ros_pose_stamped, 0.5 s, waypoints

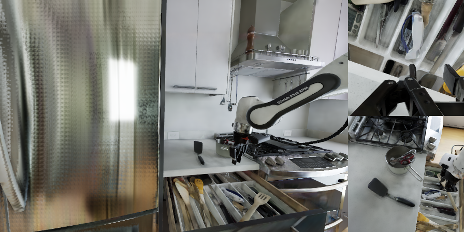R 405 188 89, 10 3 -99, -24 97 0, 41. Camera -57 720 380, 94 -34 -9, -33 -94 3
pose: {position: {x: 0.4053, y: 0.1876, z: 0.0885}, orientation: {x: -0.120, y: 0.991, z: 0.007, w: 0.053}}
gripper: {position: 0.0413}

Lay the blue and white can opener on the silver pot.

pose: {position: {x: 0.4062, y: 0.1924, z: -0.0646}, orientation: {x: -0.160, y: 0.985, z: 0.022, w: 0.064}}
gripper: {position: 0.0408}
